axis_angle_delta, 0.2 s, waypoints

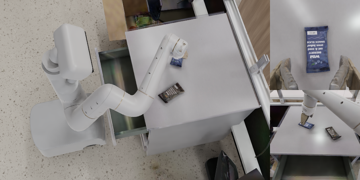R 628 53 67, 22 23 -95, 83 -55 6, 95. Camera 216 -677 1769, 8 32 -94, 97 -23 0

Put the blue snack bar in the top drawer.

position: 1.0 0.6 -1.0; gripper: 9.6
